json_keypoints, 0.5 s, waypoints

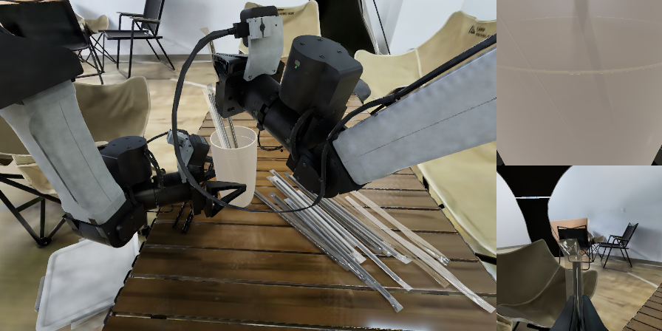R 423 113 280, 68 68 28, 71 -71 1, 4. L 398 104 71, 50 -86 -9, -86 -50 2, 77. Camera 10 16 387, 80 11 -59, 12 -99 -2
{"right": {"points": [342.1, 31.8, 246.4, 414.7, 122.1, 279.9, 432.0, 104.8, 280.0]}, "left": {"points": [338.2, 207.1, 82.2, 356.6, 79.3, 72.2, 440.2, 128.3, 70.7]}}

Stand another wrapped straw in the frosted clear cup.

{"right": {"points": [336.9, 26.1, 186.3, 409.0, 114.8, 224.5, 425.0, 98.9, 224.7]}, "left": {"points": [338.3, 207.1, 82.3, 358.9, 80.7, 72.3, 438.1, 127.0, 70.8]}}
